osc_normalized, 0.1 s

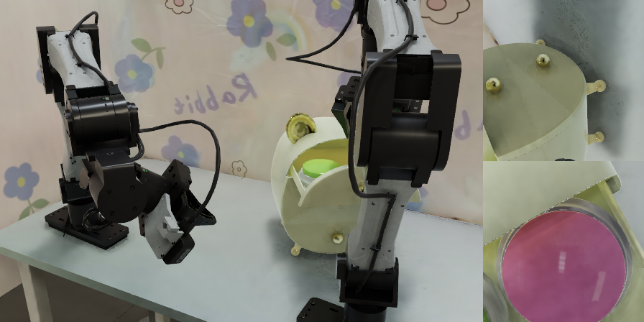R 185 -244 277, 31 5 -95, 14 -99 -1, 88. L -85 -83 194, 67 -47 -57, -32 51 -80, 0. Camera -587 -455 549, 78 49 -39, 53 -85 0

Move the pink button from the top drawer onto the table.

[-0.007, -0.011, -0.010, -0.005, 0.009, -0.005, -0.83, -0.014, 0.010, -0.001, 0.011, -0.004, 0.011, 1.00]
